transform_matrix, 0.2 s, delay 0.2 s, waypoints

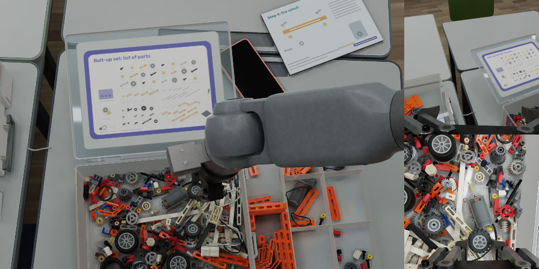R 407 75 57, -1 21 -98, 98 17 2, 29. L 304 438 322, 76 -31 -57, -39 -92 -1, 101. Camera 117 82 1223, 32 -2 -95, -6 -100 0
right matrix: -0.172 0.985 -0.014 0.407 0.963 0.171 0.207 0.075 0.206 0.022 -0.978 0.057; gripper: 0.029
left matrix: 0.525 -0.386 0.758 0.304 -0.228 -0.922 -0.311 0.438 0.820 -0.010 -0.573 0.322; gripper: 0.101

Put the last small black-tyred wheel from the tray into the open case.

right matrix: -0.174 0.985 -0.012 0.407 0.963 0.173 0.205 0.075 0.204 0.024 -0.979 0.045; gripper: 0.000
